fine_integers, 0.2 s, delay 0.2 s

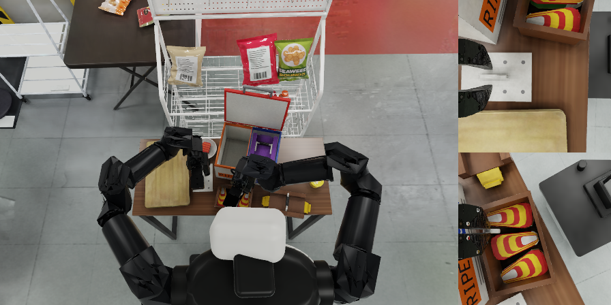R 356 -8 82, 0 -1 -100, 46 89 0, 6. L 437 160 58, -6 0 -100, 0 100 0, 26. Camera 9 43 1347, 38 0 -93, -3 -100 -1
35610,-827,8179,7368,30489,-68,636,43743,16044,5828,49,-30839,-38,2600

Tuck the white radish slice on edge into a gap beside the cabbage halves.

35427,-868,6748,7373,30525,-77,0,43732,16070,5816,51,-30843,-42,2560
